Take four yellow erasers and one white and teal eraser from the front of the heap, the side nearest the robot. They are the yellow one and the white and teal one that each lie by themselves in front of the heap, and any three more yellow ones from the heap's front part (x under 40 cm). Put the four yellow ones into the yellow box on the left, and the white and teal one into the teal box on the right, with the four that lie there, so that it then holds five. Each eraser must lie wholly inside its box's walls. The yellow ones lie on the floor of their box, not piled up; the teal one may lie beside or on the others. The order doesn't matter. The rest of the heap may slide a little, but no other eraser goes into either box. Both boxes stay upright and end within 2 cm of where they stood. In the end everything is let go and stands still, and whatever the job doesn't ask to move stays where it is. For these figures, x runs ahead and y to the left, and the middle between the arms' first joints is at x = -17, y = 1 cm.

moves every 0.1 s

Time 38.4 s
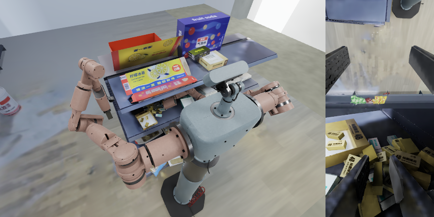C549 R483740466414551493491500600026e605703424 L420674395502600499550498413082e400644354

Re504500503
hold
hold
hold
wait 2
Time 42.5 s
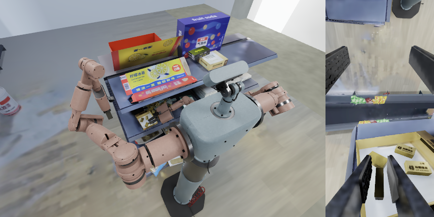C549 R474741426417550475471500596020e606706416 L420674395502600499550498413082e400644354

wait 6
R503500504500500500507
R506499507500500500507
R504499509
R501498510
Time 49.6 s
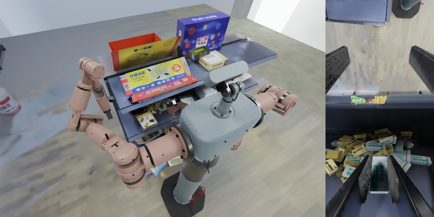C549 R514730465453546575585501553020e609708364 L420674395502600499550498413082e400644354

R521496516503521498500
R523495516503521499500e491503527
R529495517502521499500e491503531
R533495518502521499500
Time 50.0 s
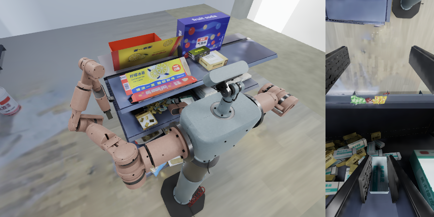C549 R525730472479545587597501523020e606709373 L420674395502600499550498413082e400644354

R541496516501520499500
R548497514500519499500e500503519
R553499511500515500500e513510520
R555498511500511499500
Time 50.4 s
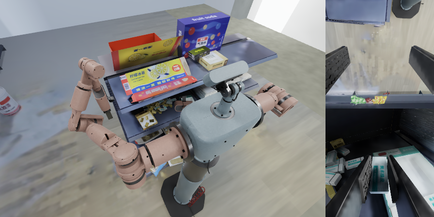C549 R545728477501544590600500498020e607710380 L420674395502600499550498413082e400644354

R549502508499509499500
R542505506499508500500e521511519
R523504503499504500500e515508520
R506499503
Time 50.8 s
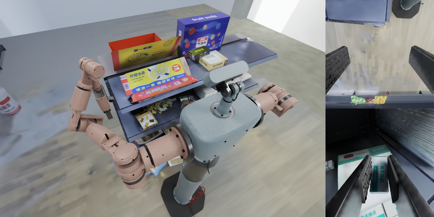C549 R559730479510546588599499489020e614714384 L420674395502600499550498413082e400644354

hold
hold
hold
R495510505495500501500
R490520510490500501500
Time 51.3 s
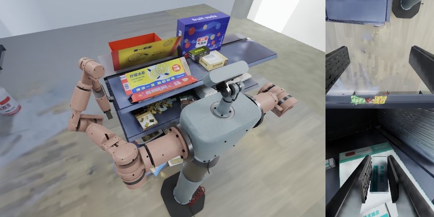C549 R558733480509550586599499490020e613714386 L420674395502600499550498413082e400644354

R493523508493501501500e497500526
R497522503e508503526
R501515502
R500509501
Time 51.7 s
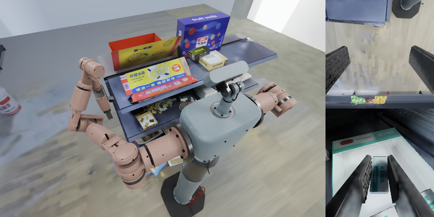C549 R556740482510554584599500489020e613714392 L420674395502600499550498413082e400644354

R500504501e504501509
R500502500e504501509
R501500501500500500514
R500500500500500500509
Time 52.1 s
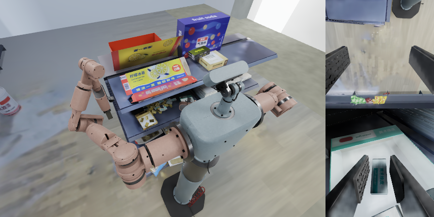C549 R556741482509554584599500489029e614714394 L420674395502600499550498413082e400644354

hold
hold
hold
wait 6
R500485498504500499500
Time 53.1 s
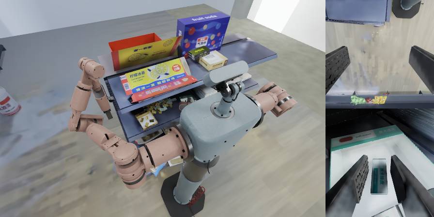C549 R556740482510553584599500489030e614714394 L420674395502600499550498413082e400644354

R500470495509500499500
R498472483508500500526
R496481472505499500526e501500500
R495486467504499499535e500499501
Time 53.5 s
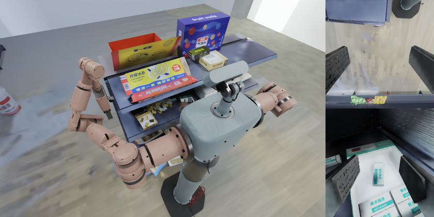C549 R556730474510544589599500489064e614714392 L420674395502600499550498413082e400644354

R495486468504500499527
R497492480502500500509
R498498493
hold
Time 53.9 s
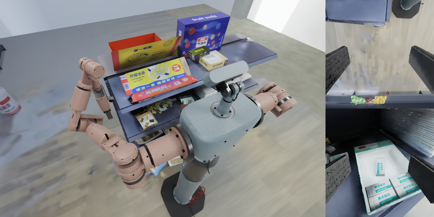C549 R554727467509542590599500490081e613713390 L420674395502600499550498413082e400644354

hold
hold
hold
hold
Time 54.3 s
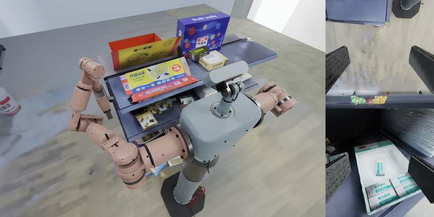C549 R554727467509542590599500490081e613713390 L420674395502600499550498413082e400644354

hold
hold
hold
hold
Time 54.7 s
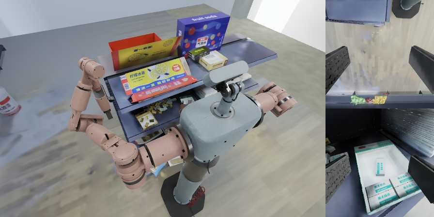C549 R554727467509542590599500490081e613713390 L420674395502600499550498413082e400644354

hold
hold
hold
hold
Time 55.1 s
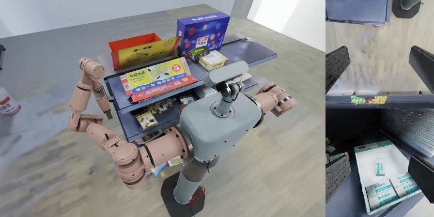C549 R554727467509542590599500490081e613713390 L420674395502600499550498413082e400644354

done
